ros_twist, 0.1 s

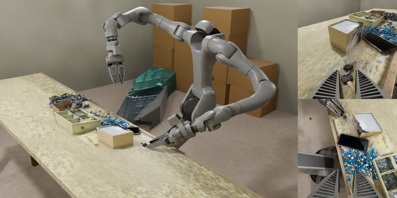R 511 -71 245, -1 37 -93, 100 3 0, 34. L 448 318 17, 71 -50 -50, -57 -82 0, 37. Camera 961 1686 797, -32 -88 -34, -94 34 0

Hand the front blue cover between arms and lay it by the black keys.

right_twist: {linear: {x: 0.076, y: -0.058, z: -0.095}, angular: {x: -0.09, y: 0.07, z: -0.25}}
right_gripper: {position: 0.033}
left_twist: {linear: {x: 0.000, y: 0.000, z: 0.000}, angular: {x: 0.00, y: 0.00, z: 0.00}}
left_gripper: {position: 0.038}
